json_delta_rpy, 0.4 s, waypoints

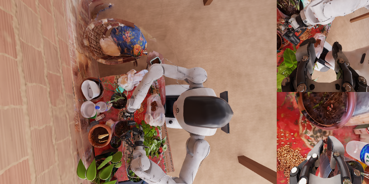R 522 94 165, 30 55 -78, 94 -6 33, 8. L 410 126 468, 8 -77 -63, -66 -52 55, 34. Camera 406 -52 1452, 1 -7 -100, -100 -2 0

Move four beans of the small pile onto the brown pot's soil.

{"right": {"position": {"x": 38.2, "y": 71.3, "z": -5.7}, "rotation": {"roll": 7.1, "pitch": 4.1, "yaw": -13.9}, "grip": 0.00}, "left": {"grip": 0.29}}
